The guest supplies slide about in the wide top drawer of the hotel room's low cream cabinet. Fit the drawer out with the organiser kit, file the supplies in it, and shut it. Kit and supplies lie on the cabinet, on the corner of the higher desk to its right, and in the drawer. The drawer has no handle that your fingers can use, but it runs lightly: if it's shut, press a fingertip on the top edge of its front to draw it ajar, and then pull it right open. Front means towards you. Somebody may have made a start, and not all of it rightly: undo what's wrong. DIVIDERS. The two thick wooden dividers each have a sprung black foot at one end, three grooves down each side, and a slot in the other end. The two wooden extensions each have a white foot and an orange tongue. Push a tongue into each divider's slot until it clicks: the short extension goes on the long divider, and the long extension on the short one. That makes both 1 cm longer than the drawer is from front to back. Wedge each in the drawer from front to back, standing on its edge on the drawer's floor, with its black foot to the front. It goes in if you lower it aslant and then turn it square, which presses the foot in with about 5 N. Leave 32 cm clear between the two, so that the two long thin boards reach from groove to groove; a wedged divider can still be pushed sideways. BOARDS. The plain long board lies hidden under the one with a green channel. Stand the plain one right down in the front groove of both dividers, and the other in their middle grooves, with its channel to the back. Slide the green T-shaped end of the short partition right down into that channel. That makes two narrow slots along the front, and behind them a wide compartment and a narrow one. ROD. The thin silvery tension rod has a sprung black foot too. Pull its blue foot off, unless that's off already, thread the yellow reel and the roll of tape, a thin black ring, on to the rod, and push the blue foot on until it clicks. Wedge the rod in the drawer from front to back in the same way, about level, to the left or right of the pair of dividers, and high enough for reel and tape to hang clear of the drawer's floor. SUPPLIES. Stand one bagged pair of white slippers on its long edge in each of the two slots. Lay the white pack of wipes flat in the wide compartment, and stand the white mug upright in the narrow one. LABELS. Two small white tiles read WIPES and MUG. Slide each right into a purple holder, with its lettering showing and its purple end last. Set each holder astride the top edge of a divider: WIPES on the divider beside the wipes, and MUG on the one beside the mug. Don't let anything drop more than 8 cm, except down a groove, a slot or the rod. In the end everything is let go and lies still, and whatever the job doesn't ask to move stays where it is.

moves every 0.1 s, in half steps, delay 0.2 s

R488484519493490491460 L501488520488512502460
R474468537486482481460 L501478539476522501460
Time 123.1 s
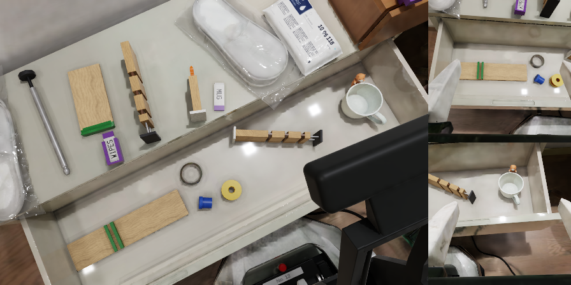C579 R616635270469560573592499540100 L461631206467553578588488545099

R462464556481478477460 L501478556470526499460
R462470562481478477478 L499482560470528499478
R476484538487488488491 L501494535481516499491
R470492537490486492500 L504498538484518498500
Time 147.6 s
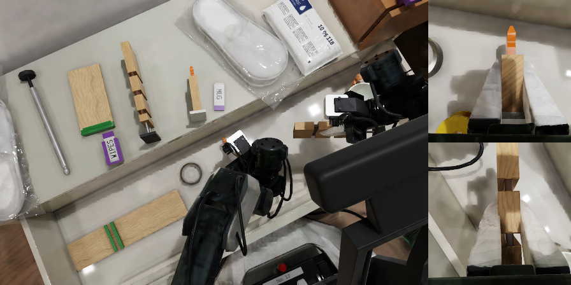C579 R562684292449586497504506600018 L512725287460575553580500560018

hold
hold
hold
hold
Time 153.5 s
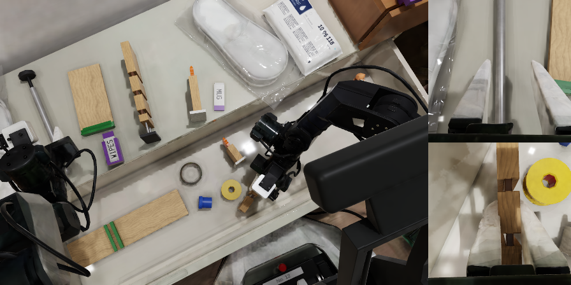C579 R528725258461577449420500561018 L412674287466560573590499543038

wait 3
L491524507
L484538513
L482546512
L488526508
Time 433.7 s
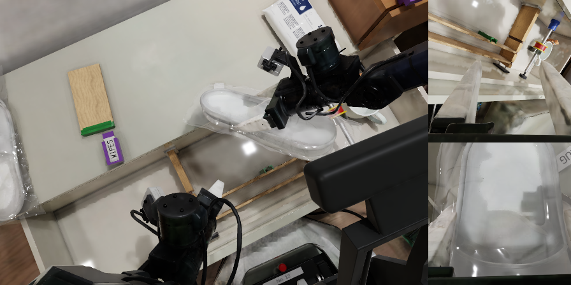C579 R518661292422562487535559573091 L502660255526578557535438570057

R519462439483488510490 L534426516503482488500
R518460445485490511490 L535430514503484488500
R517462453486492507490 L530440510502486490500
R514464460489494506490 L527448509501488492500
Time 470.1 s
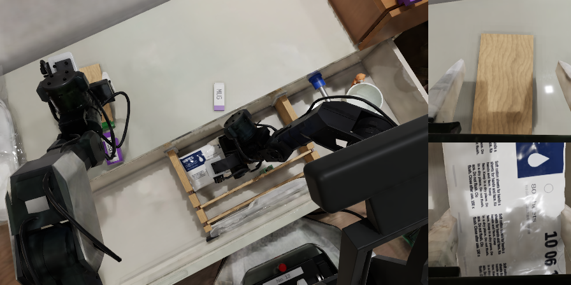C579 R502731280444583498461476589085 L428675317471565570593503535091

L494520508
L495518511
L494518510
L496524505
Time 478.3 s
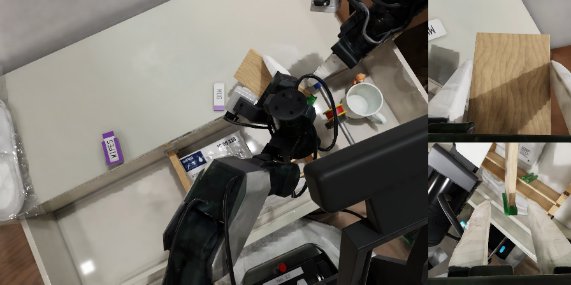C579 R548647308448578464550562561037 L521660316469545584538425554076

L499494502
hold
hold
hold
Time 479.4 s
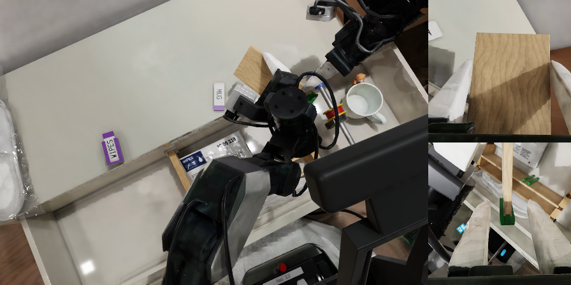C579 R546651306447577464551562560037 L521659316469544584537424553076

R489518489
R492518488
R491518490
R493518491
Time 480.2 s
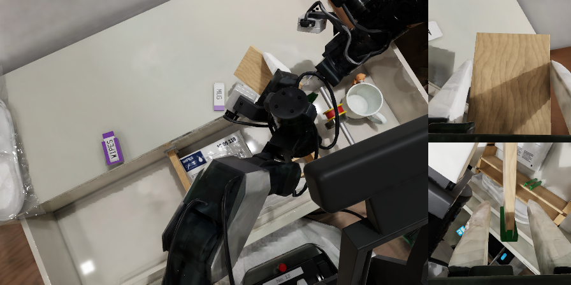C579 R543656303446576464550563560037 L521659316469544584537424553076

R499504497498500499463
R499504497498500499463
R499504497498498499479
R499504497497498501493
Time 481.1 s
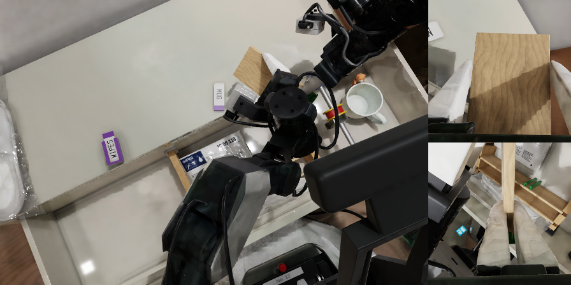C579 R543656303447577464550563559008 L521659316469544584537424554076

hold
hold
R499502497
R499502497
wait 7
L500500500500500500523
L502500501500500500523
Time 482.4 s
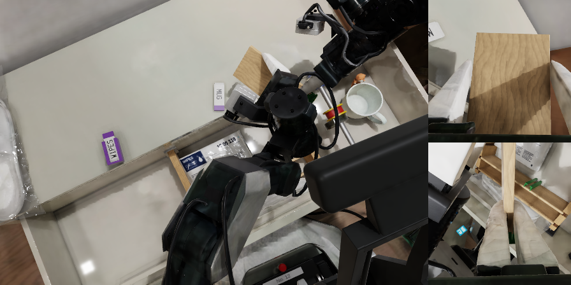C579 R543657303447576464550563559008 L521659316468545584537425554076

L503502499499502502519
L502506496
L502508496
L502510496
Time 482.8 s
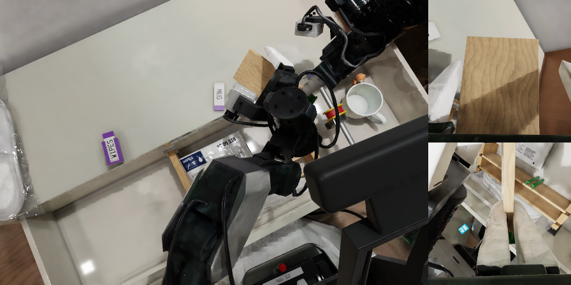C579 R543658302447576462550564558008 L521658317469543585536423552098

L502508496
L510496470
L519486443495502502500
L522482440
R505482478508506490493 L510508439488500493500
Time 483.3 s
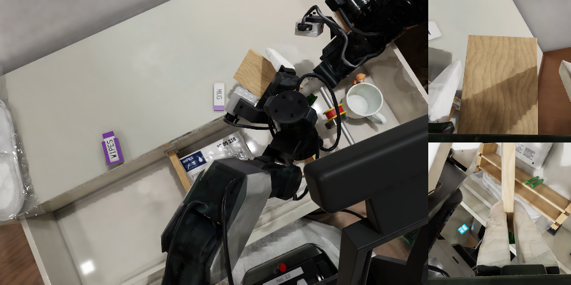C579 R543657302447576463550564559008 L522655312469543585535422552098

R511466457517514481493 L497534434481496483500
R512442444517514481493 L489550433475496481500
R512438451518514482493 L485554436475496481500
R507458466512508487493 L487540453480500490500
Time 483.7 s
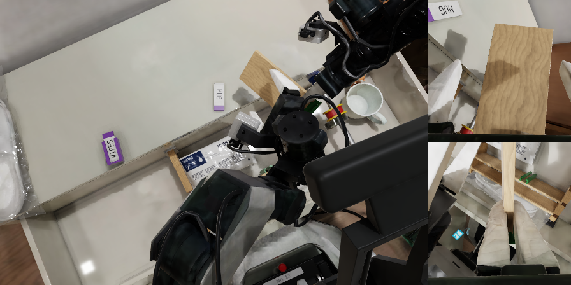C579 R545652297454585475563551559008 L523658300473553580522422559098

R502468464512508487493 L485542453480500490500
R504476465515514478493 L484550444477496482500
R501478461510508487493 L485544453480500490500
R494504467512508487493 L483542452481498488500
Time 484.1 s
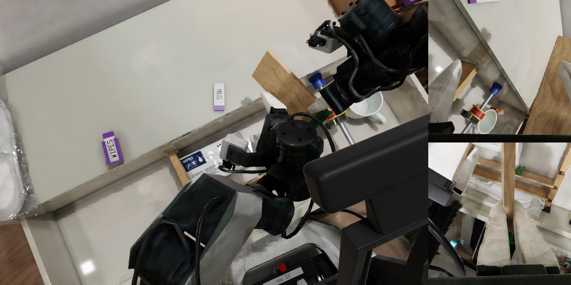C579 R547645292463592487573537558008 L522664293478563574509426566098

R491534468515514480493 L483550441478496480500
R488534465509506484493 L481544451480500490500
R486552471505502487493 L481538457483500493500
R485566483507508488493 L485540453484498487500
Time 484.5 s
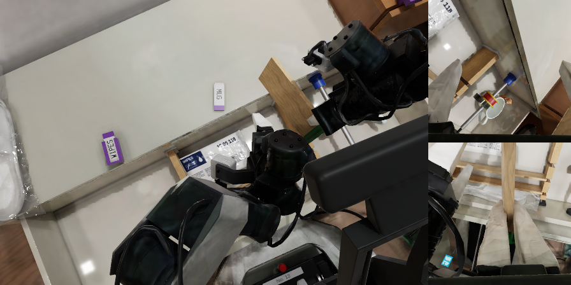C579 R545647285474596500581522554008 L520673283487574566496433574098

R483576482508508486493 L482544445480498485500
R492556482505502489493 L484532461484500496500
R491554485503502493493 L484530465486500497500
R488562493505506493493 L487536458484498487500
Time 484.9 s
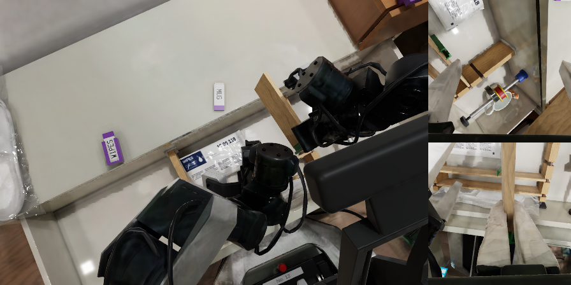C579 R542659282481598506585513551008 L518678276494580559487440579098

R485576489504506491493 L481544447482498486500
R495562487502502490493 L482532460485498494500
R494560493503502493493 L484532461485498494500
R488566497505504493493 L486536455484498487500
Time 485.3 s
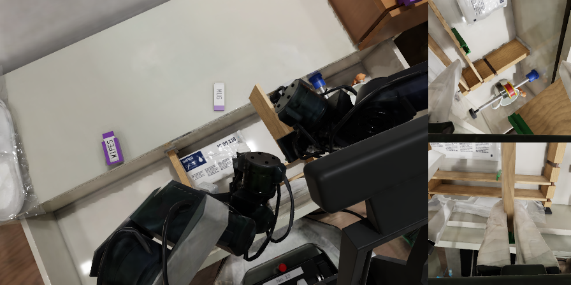C579 R540670280485598509587509549008 L517684269502585553479449583098

R486578497505504493493 L481544447482498486500
R494558493500502494493 L483532463488498493500
R495560496500504494493 L488518478491500501500
R492572499503504493493 L493510486494502504500
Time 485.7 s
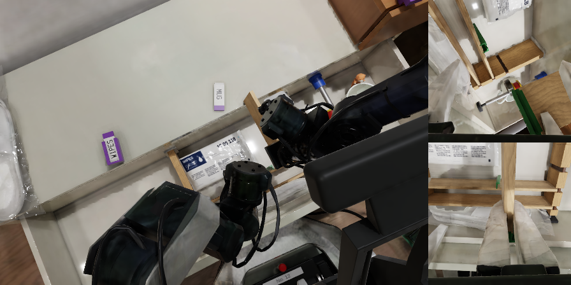C579 R537680280487598513588505548008 L516689263510588547471458586098

R493582495502504490493 L494510489496502505500
R500570496501502492493 L494510489496502505500
R500554500 L494510489494504504500
R499546502 L495510487494504504500
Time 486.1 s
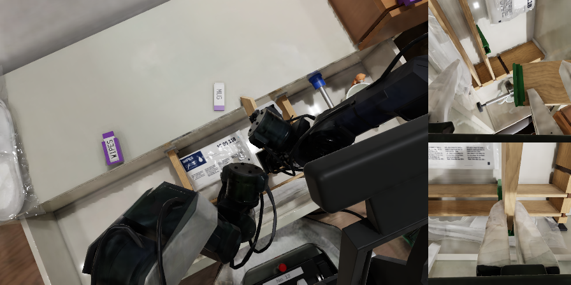C579 R534691279491598515589501546008 L516689263510588547471458586098

R501542503 L494508489
R501538503499502497493 L496508490
R502530501 L494510489
R502528501 L494510489
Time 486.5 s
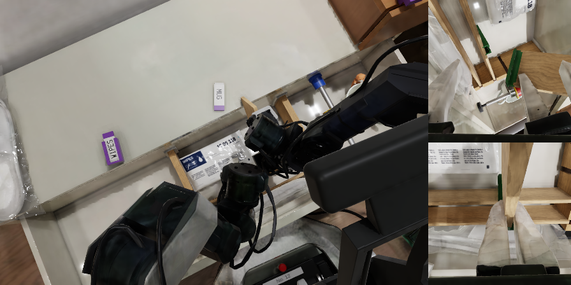C579 R534697280491598516589501545008 L515689263510588546471458586098

R503528499 L495508491
R504528500 L495508491
R504528500 L496508490
R505524498 L494508489
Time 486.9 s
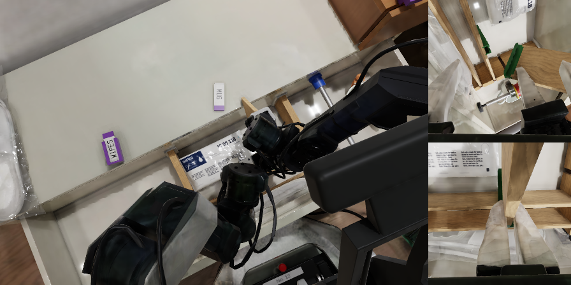C579 R533700280491598516590501544008 L515689263510588546471458586098

R505524498 L493508491
R505524498 L496508490
R505524498 L496510490
R505522498 L496510490
R505522498 L496508490
R505522498 L496508490
R505524498 L494508489
R505522498 L493508491
R505522498 L495508491
R505524498 L496510490
R505522498 L496510490
R505522498 L495508491
R505522498 L495508491
R505522498 L495508491
R505524498 L496508490
R505522498 L494508489
R505522498 L497506492
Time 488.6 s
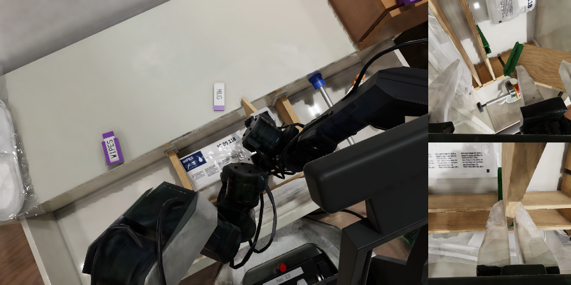C579 R533700280491598516590501544008 L515689263510588546471459586098

R505524498 L496506494
R505524498 L497506492
R505522498 L497506492
R505522498 L496506494
R505522498 L496506494
R505522498 L496506494
R505522498 L496506494
R505522498 L496506494
R505524498 L498506495
R505522498 L497504497
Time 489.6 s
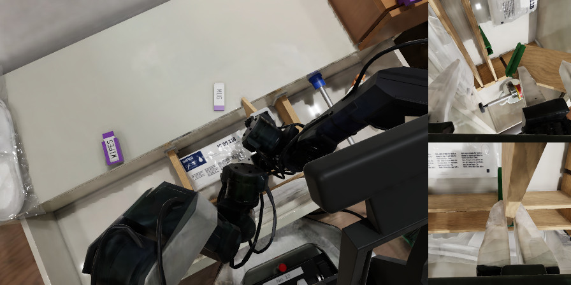C579 R533700280491598516590501544008 L515690262510589545472459587098

R505522498 L497502497
R505524498
R505522498
R511496485 L504486502506510502494
R514470471 L507472505513518505494
R516458467498498499493 L507468505513516505500
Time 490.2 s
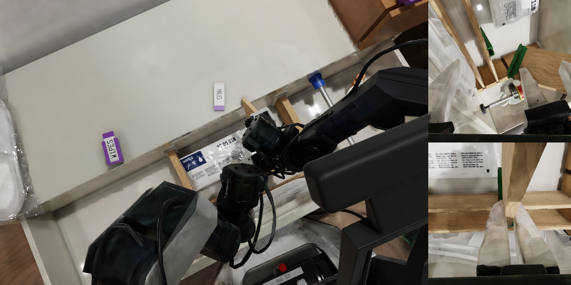C579 R533700280491598516590501544008 L515690261510589545476459588096

R512448477491490505493 L510460506515520506500
R517452485482484506493 L511452509517526507500
R523454490475480503493 L513448510519528508500
R524458495473478502493 L513446510521528506500
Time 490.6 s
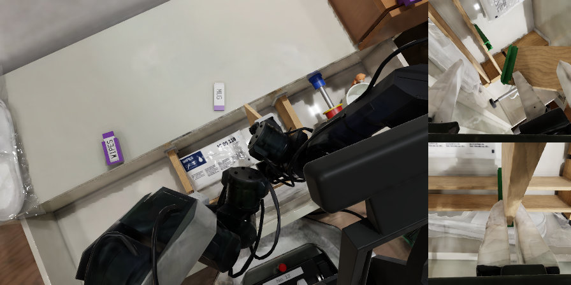C579 R536691273488599508587506550008 L517683263513585551493449586093

R525458497473478502493 L514448508519528506500
R522456500472478504493 L514448508519528508500
R520456499472478504493 L516446509519528506500
R520456499472478504493 L516448509519528506500
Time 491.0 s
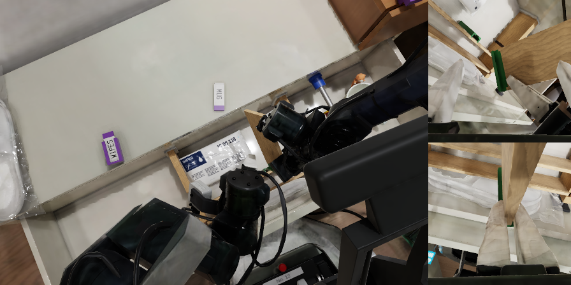C579 R541682271487598484576520562008 L519673265519579559514439578093

R519456497472478504493 L514448508519528506500
R520456499472478504493 L514448508519528506500
R520456499472478504493 L514448508519528506500
R520456499472478504493 L514448508519528506500
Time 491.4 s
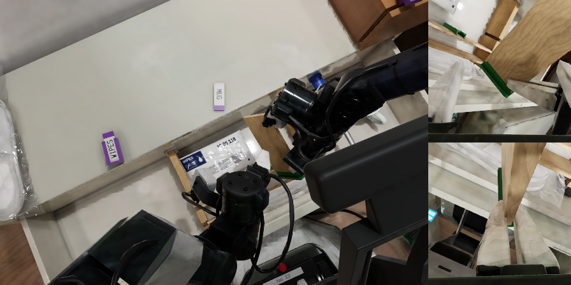C579 R544675269488593465565534568008 L521665267527573563531432566093

R519456497472478504493 L512448507519528506500
R519460497471478501493 L512448507519528508500
R514472497478484502493 L511468509511518505500
R509486499487490499493 L513486512506508500500
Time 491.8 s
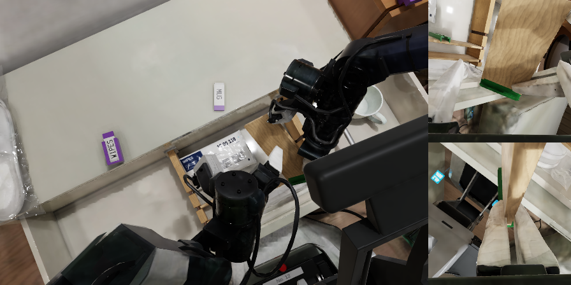C579 R548663268493582443550552569008 L524654269537565566550426545093

R507490499489492500493 L513498512504506500500
R506490496489492500493 L513504512503506499500
R508492497489492500493 L510504513
R508490497489492500493 L508504512502504501500
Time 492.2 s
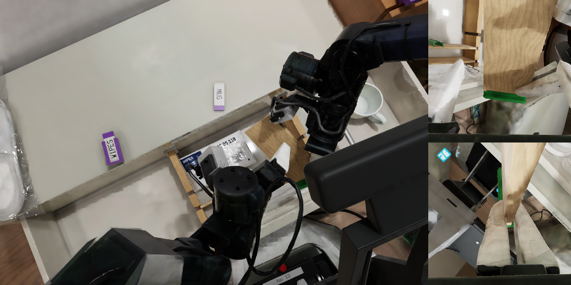C579 R549661267496577437545558568008 L526652271540563567552425540093

R504494500494496500493 L508504507
L503504503
hold
R503504499
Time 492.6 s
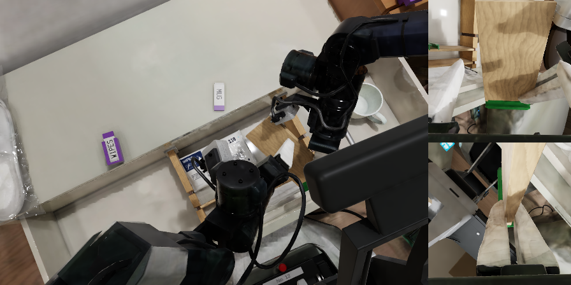C579 R550659267499574433542561567008 L527653273541562566553424538093

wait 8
L508510512502500501500
L514518523
L516522524503500499500
L509510515
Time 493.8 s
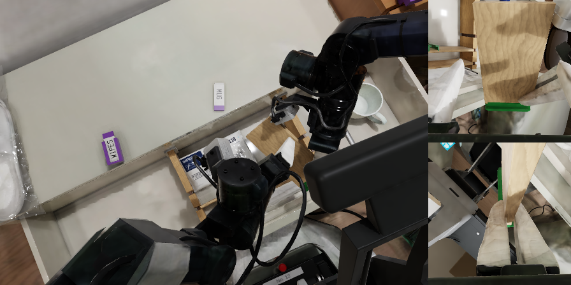C579 R551659267499574433542561567008 L528655275541563566554425538093

L505508513
L505506513
L507508516
L507508514
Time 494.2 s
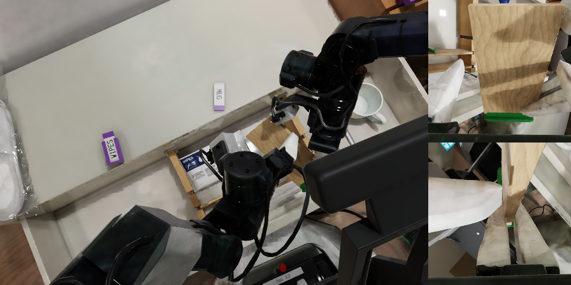C579 R551659267499574433542561567008 L530657277542562566553424537093

L505508513
L506508511
L504508510
L504504506
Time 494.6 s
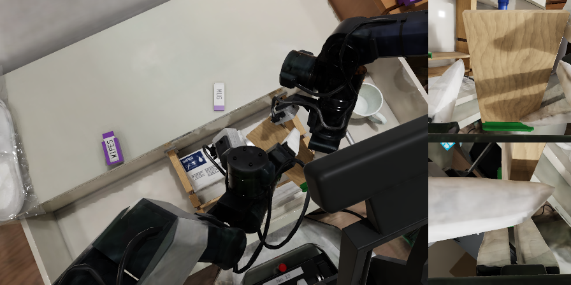C579 R551659267499574433542561567008 L531659279542562567553424537093

hold
L499498502502498501460
L499498502502498501460
L500498500500500500460
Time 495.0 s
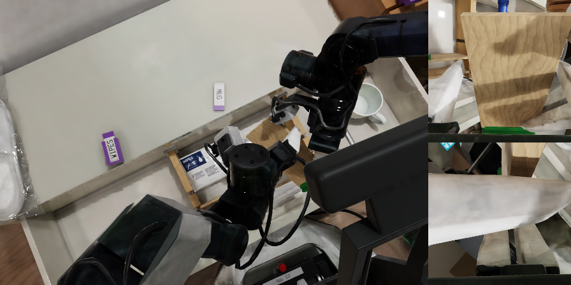C579 R551659267499574433542561567008 L532660280542562567553424537078

L500500500500500500460
L500498500500498500460
L499498502500498500460
hold
